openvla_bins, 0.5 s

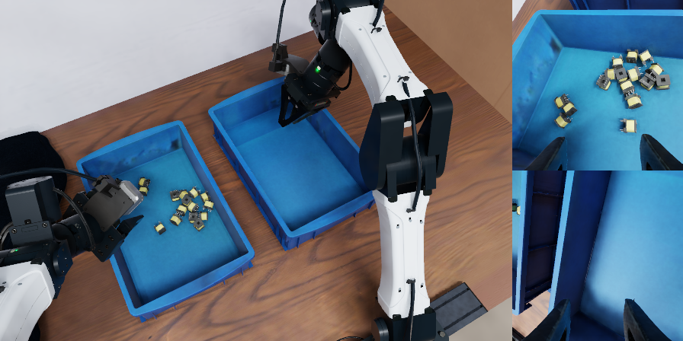R 64 -100 832, -46 60 65, 66 -25 71, 30. L -225 70 765, 40 -24 88, 70 70 -13, 46. Camera 834, 0 -53 -85

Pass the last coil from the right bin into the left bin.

128 128 128 128 128 128 83 102 137 98 127 128 128 127
